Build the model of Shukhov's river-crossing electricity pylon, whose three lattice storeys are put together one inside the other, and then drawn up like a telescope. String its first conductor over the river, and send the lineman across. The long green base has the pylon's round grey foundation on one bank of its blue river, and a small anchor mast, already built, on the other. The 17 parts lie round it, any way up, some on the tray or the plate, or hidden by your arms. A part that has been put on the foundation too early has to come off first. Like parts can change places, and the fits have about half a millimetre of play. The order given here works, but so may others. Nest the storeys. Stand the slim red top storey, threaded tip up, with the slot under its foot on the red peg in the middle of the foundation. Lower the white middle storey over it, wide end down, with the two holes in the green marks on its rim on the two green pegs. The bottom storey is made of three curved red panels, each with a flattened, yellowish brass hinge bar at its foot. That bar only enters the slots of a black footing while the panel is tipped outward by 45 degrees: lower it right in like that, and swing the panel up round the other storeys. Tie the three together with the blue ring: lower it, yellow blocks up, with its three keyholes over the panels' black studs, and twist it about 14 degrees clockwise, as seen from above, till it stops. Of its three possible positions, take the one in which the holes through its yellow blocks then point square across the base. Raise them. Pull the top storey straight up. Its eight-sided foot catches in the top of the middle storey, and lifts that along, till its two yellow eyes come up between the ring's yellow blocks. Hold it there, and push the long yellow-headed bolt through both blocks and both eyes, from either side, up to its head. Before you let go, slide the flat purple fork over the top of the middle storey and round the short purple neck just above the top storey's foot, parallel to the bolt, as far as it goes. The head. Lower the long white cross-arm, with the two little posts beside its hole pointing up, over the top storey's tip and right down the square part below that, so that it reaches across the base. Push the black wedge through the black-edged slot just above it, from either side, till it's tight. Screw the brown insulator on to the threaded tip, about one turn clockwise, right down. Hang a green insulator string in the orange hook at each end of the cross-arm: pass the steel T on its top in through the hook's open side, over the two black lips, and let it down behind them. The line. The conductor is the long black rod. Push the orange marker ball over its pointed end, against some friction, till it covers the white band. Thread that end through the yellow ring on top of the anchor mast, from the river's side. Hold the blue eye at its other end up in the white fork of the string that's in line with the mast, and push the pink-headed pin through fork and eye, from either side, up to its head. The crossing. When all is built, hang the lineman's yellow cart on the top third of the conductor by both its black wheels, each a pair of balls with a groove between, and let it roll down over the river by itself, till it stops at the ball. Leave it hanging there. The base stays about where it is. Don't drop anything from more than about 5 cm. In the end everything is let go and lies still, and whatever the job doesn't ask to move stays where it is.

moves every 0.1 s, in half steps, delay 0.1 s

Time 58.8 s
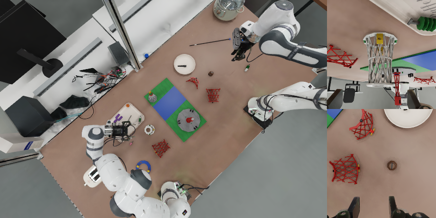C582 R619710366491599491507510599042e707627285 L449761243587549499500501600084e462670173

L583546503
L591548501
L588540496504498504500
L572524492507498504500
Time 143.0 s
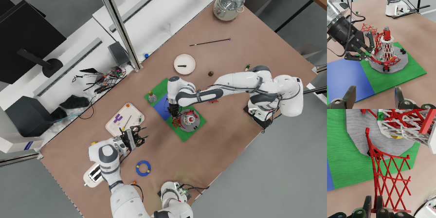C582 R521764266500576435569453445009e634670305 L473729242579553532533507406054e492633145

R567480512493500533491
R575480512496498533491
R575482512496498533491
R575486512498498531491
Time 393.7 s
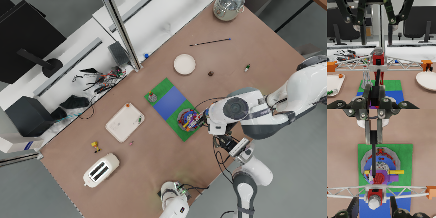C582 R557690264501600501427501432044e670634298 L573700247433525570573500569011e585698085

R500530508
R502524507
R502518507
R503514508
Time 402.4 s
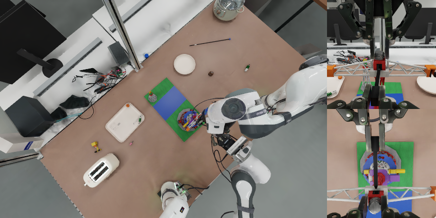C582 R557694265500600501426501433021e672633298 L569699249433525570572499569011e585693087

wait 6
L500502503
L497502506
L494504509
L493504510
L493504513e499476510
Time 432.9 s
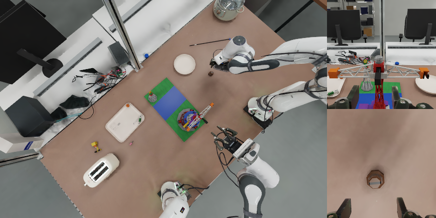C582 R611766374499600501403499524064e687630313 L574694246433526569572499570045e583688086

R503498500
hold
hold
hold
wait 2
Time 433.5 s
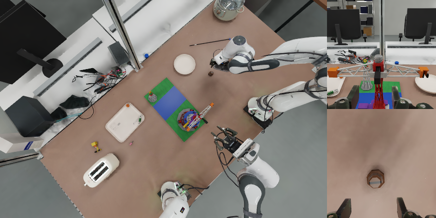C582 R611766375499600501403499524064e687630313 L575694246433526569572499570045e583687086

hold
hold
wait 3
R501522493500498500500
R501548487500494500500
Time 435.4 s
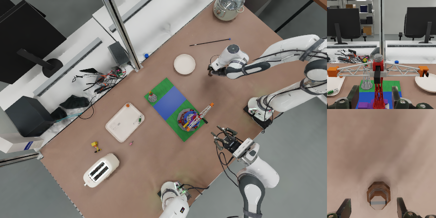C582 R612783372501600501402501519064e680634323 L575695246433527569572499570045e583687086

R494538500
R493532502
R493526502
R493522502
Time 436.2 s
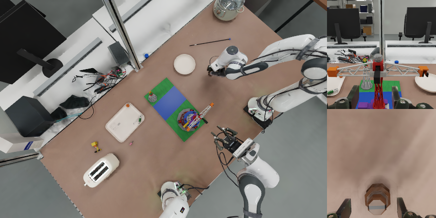C582 R612787372500600502402500520064e679636325 L575694246433527569572499570045e583687086

R497508500
hold
R499496504
R499494504
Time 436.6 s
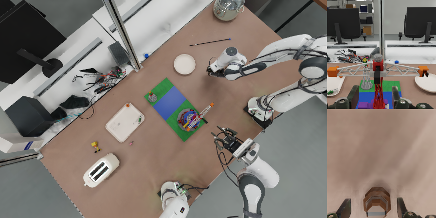C582 R612789372500600501402500520064e677637326 L575694246433527569572499570045e583687086

R497494503
R500496500
hold
hold
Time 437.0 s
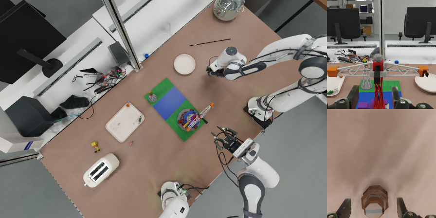C582 R611788372500600501402499520064e677637326 L575694247433527569572499570045e583687086

hold
hold
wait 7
R500498500500500500460
R500498500500500500460
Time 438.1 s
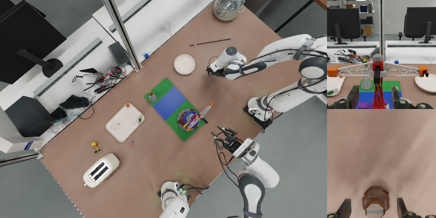C582 R611788372500600501402500520062e677637326 L575694247433527569572499570045e583687086

R500498500500500500460
R500498500500500500460
R500498500500500500469
R501500499499500499474
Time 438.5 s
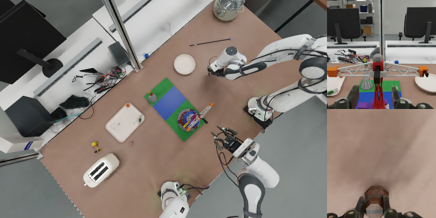C582 R611788372500600501402500520027e678637326 L575694247433527569572499570045e583687086

R500500500500500500474
R500500500500500500474
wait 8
R499474501 L483496478497496492500
R497446500 L467492457493492485500
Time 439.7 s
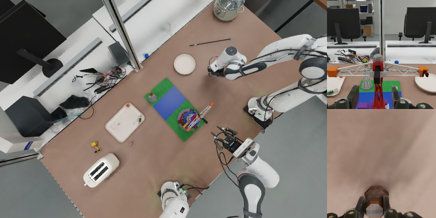C582 R611788372500600501402500520026e678636325 L574694246433527569572499570045e582687085

R500418492499498501490 L435488426487484470500
R501400482499496501490 L412492398480480458500
R499390463499490501490 L388502389474480447500
R501390450497486500490 L373514393469482440500
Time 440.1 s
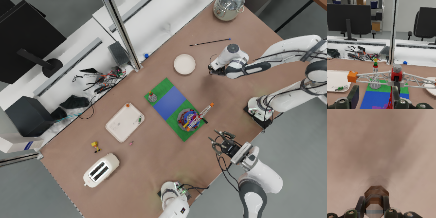C582 R610776371501600503402500519026e683633318 L563686236429535561563492577045e578683081

R499382426496480501490 L359526410467482437500
R497374411496476501490 L355536426467482437500
R493366395497472503490 L353542444468484438500
R490360387499472504490 L356544455468484441500
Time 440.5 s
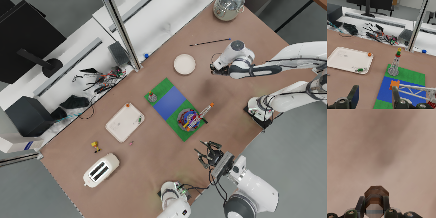C582 R608760364502600502401502512026e690628306 L543681225433555551552486584045e571674075

R484360381499470504490 L358546465469484442500
R480364380497470506490 L361548471471484444500
R473368382496470504490 L361552479471484444500
R464370382494470506490 L360554487472484445500
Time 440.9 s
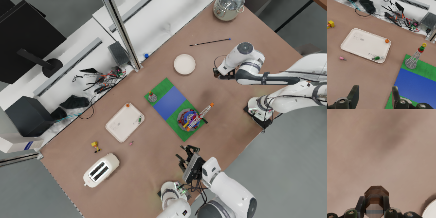C582 R605737346503600505400503498026e701627289 L515681218445575536537483591045e563661078

R454372380492468506490 L360560492474484447500
R446374378492468506490 L361564496475484445500
R440378375490468504490 L364572496475484445500
R437380372490466504490 L368576501475484445500
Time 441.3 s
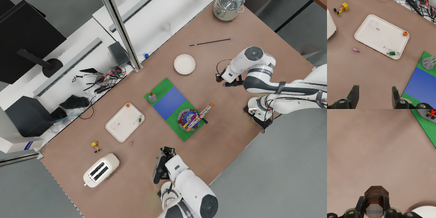C582 R600719330502600507401503485026e708627282 L489684214459588524524485596045e557650087

R434384369490466504490 L374582503475486445500
R432386369489468503490 L377584506477486447500
R429390367489468503490 L380594506477486447500
R423394364487468502490 L384602505477486447500
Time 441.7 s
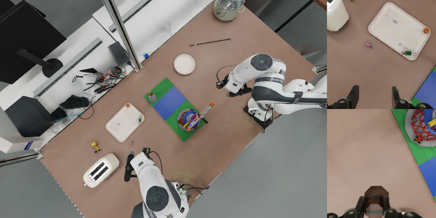C582 R593704314501600509404503473026e710628281 L469692211473595515513488598045e549640099

R414402361487468502490 L401604504479488449500
R407408360486468500490 L414602506481488454500
R399416363486466497490 L439590508484492462500
R393420369487464496490 L458576509484496468500
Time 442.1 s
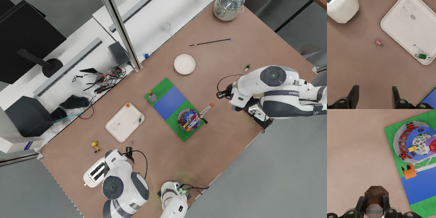C582 R584686292497600509410501457027e704628283 L449704208493600506501494600045e533630112

R381428373487462496490 L485554513487500476500
R372434373487462496490 L504538513490502482500
R367456385486462495490 L514528511493504487500
R365476395484462496490 L520524508493504490500
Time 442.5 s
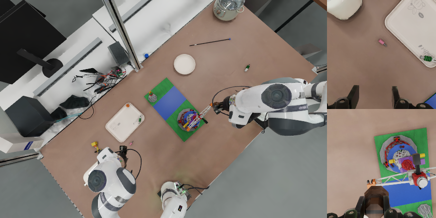C582 R571675274495599510419502441027e690628290 L444708209499600505499495600045e526628117

R393516427483472495490 L520524508493504490500
R420548453484482493490 L521526507493504490500
R452548475487490493490 L517524508494504492500
R473532485490494496490 L513520513496504493500
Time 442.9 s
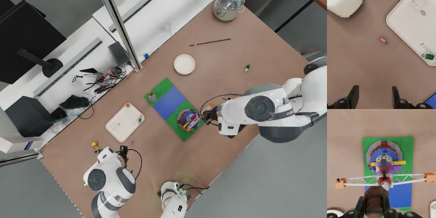C582 R560678267497600506426502433027e675632296 L446710208501600502499498600045e525628118

R480512483492494500490 L507512513497502494500
R483502483493494502490 L503504508
R483502483493494502490 L500498503
R484504485493494502490 L500496500
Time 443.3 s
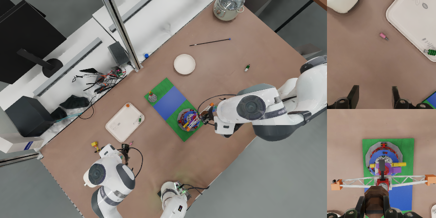C582 R559678267497600505426501433027e673633297 L447712210504600501501499600045e522628120

R486506486494496500490 L500496497
R489508489494496500490 L501498496
R491508492496496499490 L501498496
R493504496 L501498496
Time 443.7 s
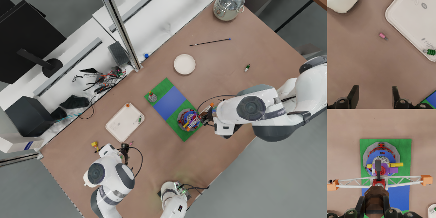C582 R558679265496600504426500432027e672633297 L447711210504600501501499600045e522628120

L501498496
L501498496
R504496501 L501498496
R507498501 L501498496
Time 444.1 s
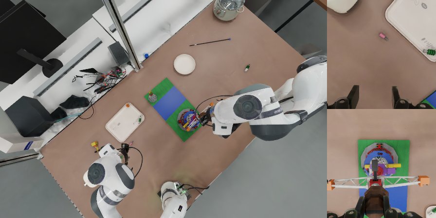C582 R556679265496600503427499431027e671634297 L447711210504600501501499600045e522628120

R507500501 L501498496
R507500501 L501498496
R507500501 L501500496
R507500504 L501500496
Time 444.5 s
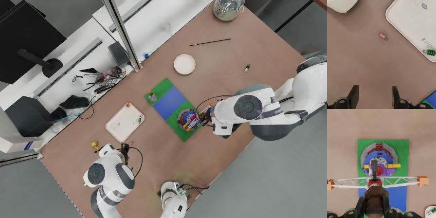C582 R557679264496600503427499431027e671634297 L447711210504600501500499600045e522628120

R506500503 L501502496
R506500503 L501502496
R504498501 L500504497
R504498501 L500504497
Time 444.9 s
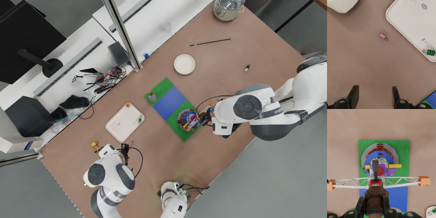C582 R557680265497600503427500431027e671634297 L447711210504600501500499600045e523628119

R504498501
R504498501
hold
hold
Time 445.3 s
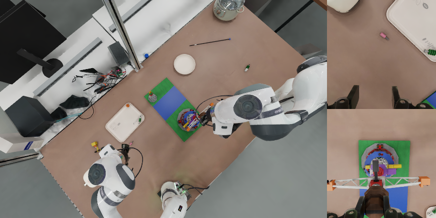C582 R557679265497600503427500431027e671634297 L447711210504600501500499600045e523628119

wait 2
R501504501
R501504501
R501512501
R501518501499500499490
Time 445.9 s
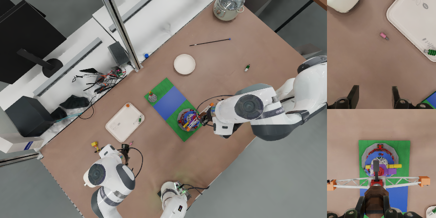C582 R557679265497600503427500431027e671634297 L447711210504600501500499600045e523628119

R501522501
R500522503
R497518503
R496518501
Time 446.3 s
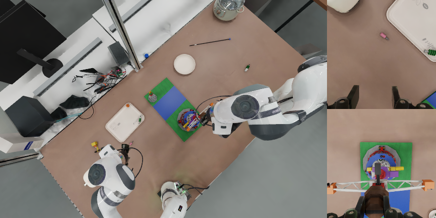C582 R558682265499600502427501431027e671634297 L447711210504600501500499600045e523628119

R496518501
R494514503
R494508503
R494504503
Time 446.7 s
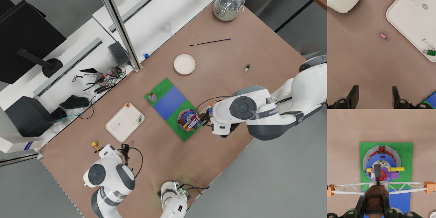C582 R558685265499600502427501431027e672633297 L447711210504600501500499600045e523628119

R494500503
R494498503
R493498502
R496500501
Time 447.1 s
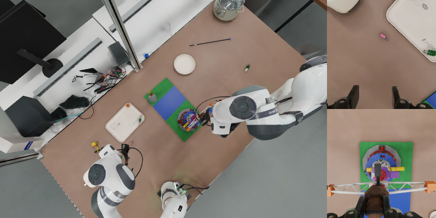C582 R558684265498600502427500431027e673633297 L447711210504600501500499600045e523628119

hold
hold
hold
hold
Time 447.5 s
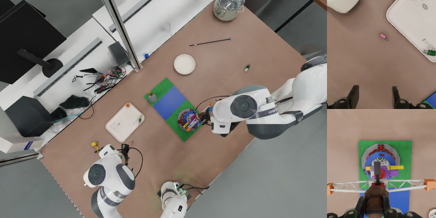C582 R558685265497600502427500432027e673633297 L447711210504600501500499600045e523628119

hold
hold
hold
hold
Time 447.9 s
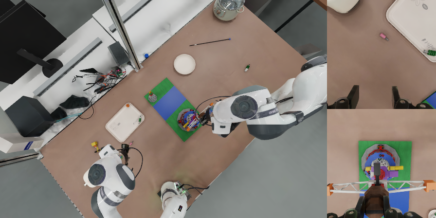C582 R558685265497600502427500431027e673633297 L447711210504600501500499600045e523628119

R497504500
R499508499
R499512499
R500514500
R500514500
R500514500
R500508500
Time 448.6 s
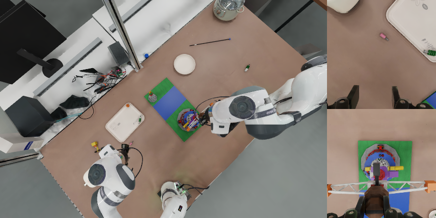C582 R558687265497600502427500431027e673633297 L447711210504600501500499600045e523628119

R503504500
hold
hold
R503502500500516500490
R501502499500532500490
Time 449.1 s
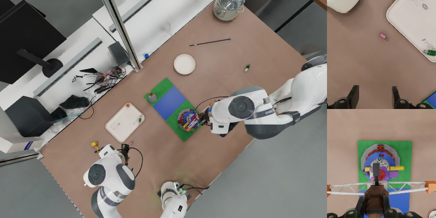C582 R558687265497600502427499432027e673633297 L447711210504600501500499600045e523628119

R501502499500562500490
R501502499499586501490
R501502499499610501490
R501502499497624503490
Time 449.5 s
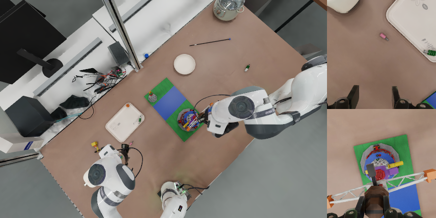C582 R558687265498600502408499462027e674633297 L447711210504600501500499600045e523628119

R501502499497632503490
R501502499497636503490
R501502499499636501490
R501502499499636501490
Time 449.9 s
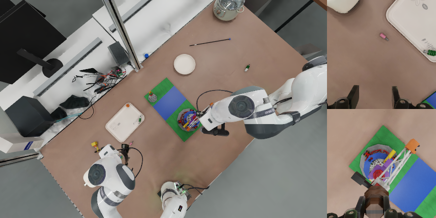C582 R558688265498600501404498528027e674632296 L447711210504600501500499600045e523628119

R500504497499638501490
R500502497499638501490
R500502497499638501490
R501502499499636501490
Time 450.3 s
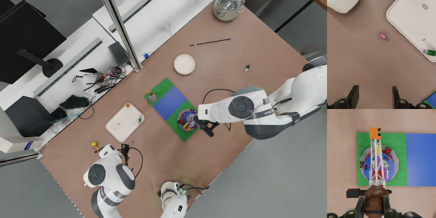C582 R558688265498600502445497583027e674633296 L447711210504600501500499600045e523628119

R500502497497636503490
R500502497497638503490
R501502499499630501490
R503502497499620501490
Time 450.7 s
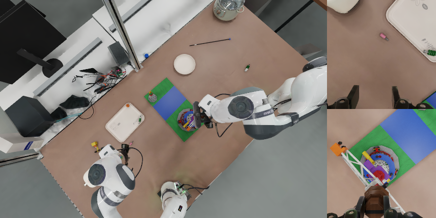C582 R558688266498600501510499599027e674633295 L447711210504600501500499600045e523628119

R503502497499602501490
R501502496500590500490
R501502496500574500490
R501502496500564500490
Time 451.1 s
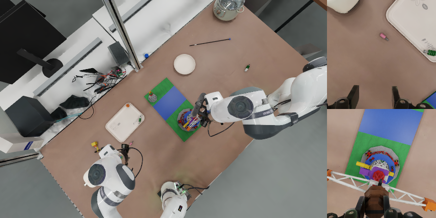C582 R558688266498600501555500584027e674633295 L447711210504600501500499600045e523628119

R501502496500554500490
R501502496500550500490
R503502494500548500490
R503502494500546500490
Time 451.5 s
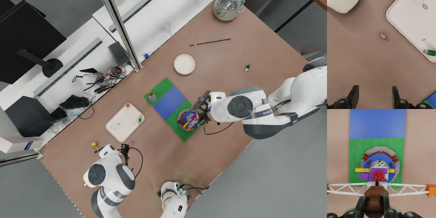C582 R558688266498600501574501568027e674633295 L447711210504600501500499600045e523628119

R501502493500546500490
R501502493503546500490
R501502493503546500490
R503502494503544500490
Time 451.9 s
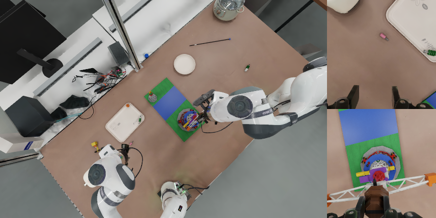C582 R558688266498600501586501550027e674633295 L447711210504600501500499600045e523628119

R501500496503544500490
R503500497503544500490
R503500497501546499490
R503500497501546499490
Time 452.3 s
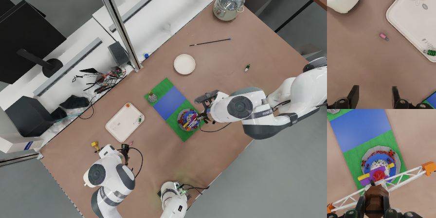C582 R558689266498600501595502532027e674633295 L447711210504600501500499600045e523628119

R501500496501546499490
R503500494501546499490
R503500494501546499490
R503500494501544499490
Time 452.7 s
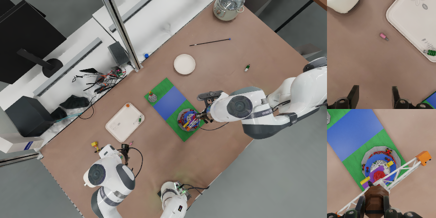C582 R557689266497600501599502511027e674633295 L447711210504600501500499600045e523628119

R503500494501544499490
R503500494501544499490
R504500493501546499490
R504500493501546499490
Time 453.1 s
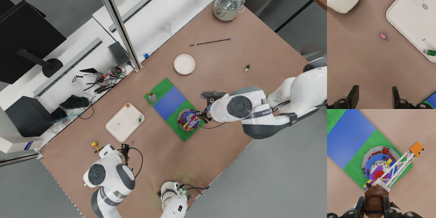C582 R557689266497600501599503490027e674633295 L447711210504600501500499600045e523628119

R504500493501546499490
R506500494501546499490
R506500494501544499490
R506500494501544499490
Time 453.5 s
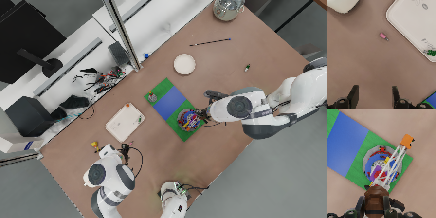C582 R557689266497600501595503470027e674633295 L447711210504600501500499600045e523628119

R506500494501544499490
R506500494501546499490
R507500493500546497490
R507500493500546497490
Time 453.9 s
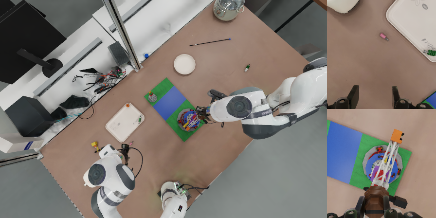C582 R557689266497600501587503451027e674633295 L447711210504600501500499600045e523628119

R507500493500546497490
R508500494501546499490
R508500494501544499490
R508500494501544499490
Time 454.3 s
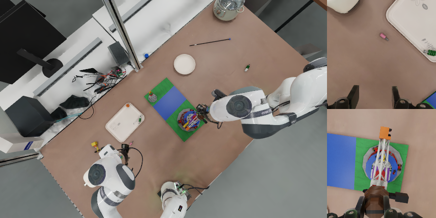C582 R557689266497600501575503434027e674633294 L447711210504600501500499600045e523628119

R508500494501532499490
R507500493501522499490
R507500493503512497490
R507500493503508497490
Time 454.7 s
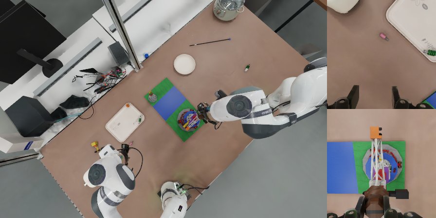C582 R557689266497600501567503426027e674632294 L447711210504600501500499600045e523628119

R507500493503506497490
R507500493503506497490
R506498494
R504498496
